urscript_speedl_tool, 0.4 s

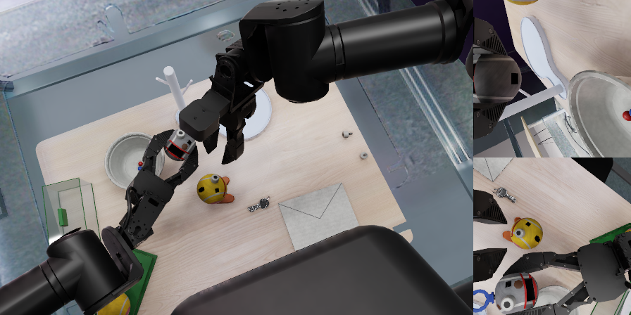R -35 717 197, -15 93 -34, -79 10 61, 34. L -124 768 232, 35 42 84, -79 -35 50, 56. Camera 904, 0 97 25, 100 0 0

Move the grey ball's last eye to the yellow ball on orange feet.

speedl(in_tool([-0.002, 0.019, -0.040, -0.08, -0.08, -0.68]), a=5) # right
rq_move(174) # right
speedl(in_tool([0.002, -0.002, 0.000, 0.23, -0.16, 0.13]), a=5) # left
rq_move(160) # left
